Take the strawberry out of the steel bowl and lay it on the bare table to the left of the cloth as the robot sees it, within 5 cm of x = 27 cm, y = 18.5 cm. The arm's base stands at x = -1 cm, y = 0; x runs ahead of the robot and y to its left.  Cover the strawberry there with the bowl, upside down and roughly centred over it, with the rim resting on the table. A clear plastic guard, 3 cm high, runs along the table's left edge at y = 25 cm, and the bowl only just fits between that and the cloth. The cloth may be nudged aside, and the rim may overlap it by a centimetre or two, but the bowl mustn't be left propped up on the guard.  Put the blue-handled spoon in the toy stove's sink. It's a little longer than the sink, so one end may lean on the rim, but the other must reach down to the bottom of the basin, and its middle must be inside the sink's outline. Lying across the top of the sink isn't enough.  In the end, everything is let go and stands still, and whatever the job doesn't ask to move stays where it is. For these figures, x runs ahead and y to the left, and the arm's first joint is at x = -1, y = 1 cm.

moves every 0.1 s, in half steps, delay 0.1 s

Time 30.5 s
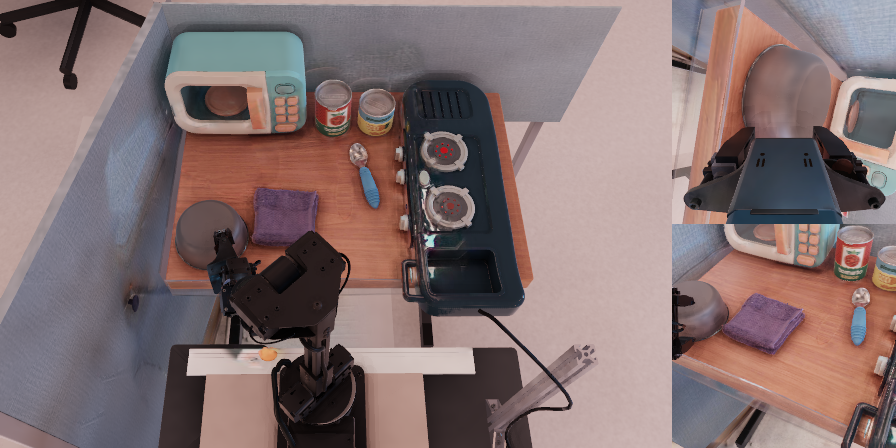C561 R462710357472560575521580444050

hold
R479500498
R461502493501498498500
R462502491501492498500
R462504491500490500500
R465504498
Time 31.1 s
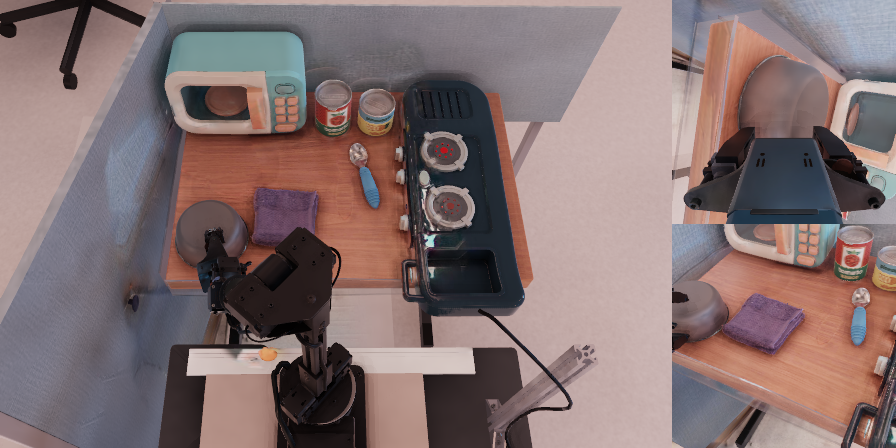C561 R458710358473560575520580443050

R470504498
R486502504498498499500
R496502507
R502502513
R500502509
